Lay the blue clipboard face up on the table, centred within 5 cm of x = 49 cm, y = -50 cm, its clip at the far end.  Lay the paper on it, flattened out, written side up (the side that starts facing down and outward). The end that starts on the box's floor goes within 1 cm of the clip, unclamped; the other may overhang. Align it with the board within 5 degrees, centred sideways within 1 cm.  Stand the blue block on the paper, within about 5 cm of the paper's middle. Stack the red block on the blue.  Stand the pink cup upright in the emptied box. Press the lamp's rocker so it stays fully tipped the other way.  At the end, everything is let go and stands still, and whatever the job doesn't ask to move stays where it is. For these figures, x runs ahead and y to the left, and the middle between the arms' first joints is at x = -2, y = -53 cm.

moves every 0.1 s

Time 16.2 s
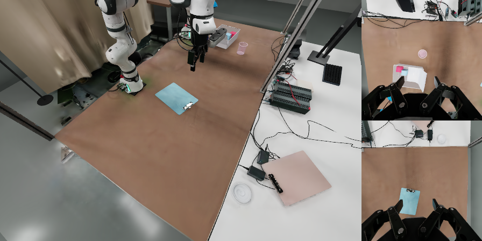C555 R519613405501600493445494416088e420561477 L650608638500600497455497411088e552559705

R499513504500495499465
R497527508501490498465
R496538512501485498467
R493543516502483497477
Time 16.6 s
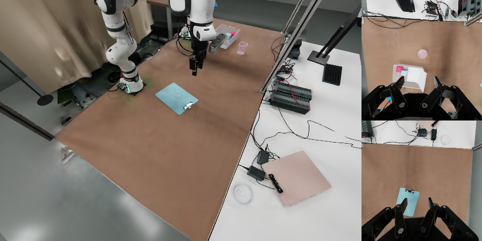C555 R519621405502600493453494412061e419561477 L650608638500600497455497411088e552559705

R491543520502482496487
R490542521502482495500
R489540522502482495500
R489540523502482495500
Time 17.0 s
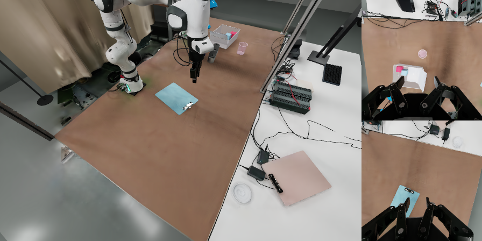C555 R518635409505600495469497405052e416559479 L650608638500600497455497411088e552559705

R489540523502482495500
R490540522502481495500
R490540521502481495500
R491540521502482495500
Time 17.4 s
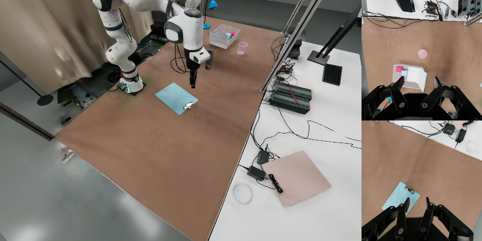C555 R517648413509600498486499401052e413558480 L650608638500600497455497411088e552559705

R491539521502482495500
R492539521502482495500
R492538520502482494500
R493538520502482494500
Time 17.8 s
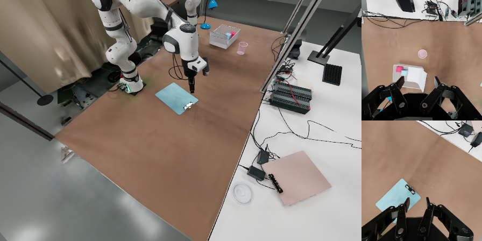C555 R515662417512599501504501400052e413558481 L650608638500600497455497411088e552559705

R493538519501482495500
R494539519501482495500
R495540519501482495500
R497541518502482495500
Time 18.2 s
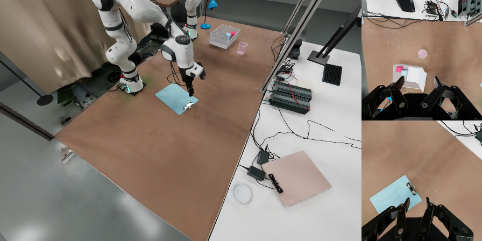C555 R512674422515599505522502402052e414559480 L650608638500600497455497411088e552559705

R498542516501482495500
R499543515501482495500
R499543515501482496500
R499543515501482496500
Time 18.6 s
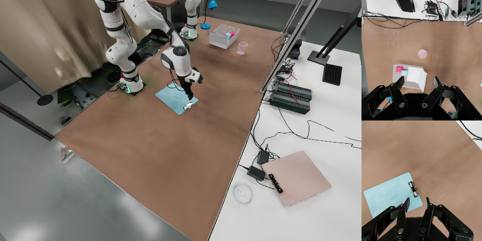C555 R511687426517598509539502408052e418560479 L650608638500600497455497411088e552559705

R499543514501482496500
R499543514501482495500
R499541512501483496500
R499536510501485496500
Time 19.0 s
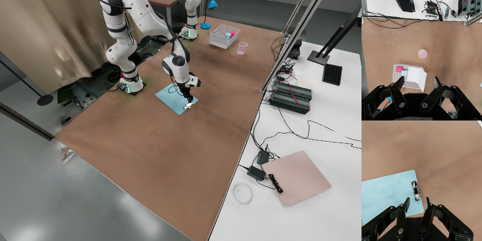C555 R510699431517598513553502415052e423562477 L650608638500600497455497411088e552559705

R500530507501488496500
R501519503500492497500
R502515502500493497500
R502512502500494497500
